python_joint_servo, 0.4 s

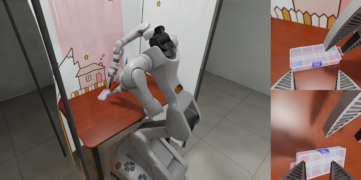R joints 54 -34 -138 -77 -49 44 -14, 521 -88 76, 0 49 -87, -34 82 47, 44. L joints 75 -16 43 -119 -3 48 53, 444 -47 68, 76 9 -64, 12 -99 0, 77. Base. Camera -452 791 923, 50 -66 -56, -80 -60 0
right.servo_j([0.942, -0.601, -2.412, -1.339, -0.856, 0.770, -0.251])
right.gripper.move(0.044)
left.servo_j([1.304, -0.285, 0.758, -2.082, -0.053, 0.837, 0.930])
left.gripper.move(0.077)
base.move(0.000, 0.000, 0.000)

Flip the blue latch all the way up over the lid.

right.servo_j([1.027, -0.696, -2.443, -1.413, -0.903, 0.802, -0.280])
right.gripper.move(0.117)
left.servo_j([1.323, -0.264, 0.769, -2.128, -0.047, 0.864, 0.916])
left.gripper.move(0.120)
